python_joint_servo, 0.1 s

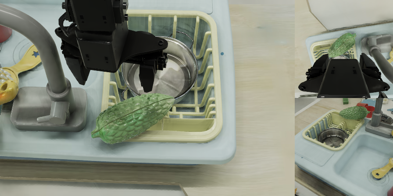R joints -4 7 -8 5 85 7, 346 -11 196, 10 7 -99, -20 -97 -9, 56. Camera 580 14 600, -45 1 -89, 0 100 1
arm.servo_j([-0.074, 0.128, -0.142, 0.081, 1.480, 0.126])
arm.gripper.move(0.056)

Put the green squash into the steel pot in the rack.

arm.servo_j([-0.053, 0.149, -0.143, 0.061, 1.468, 0.305])
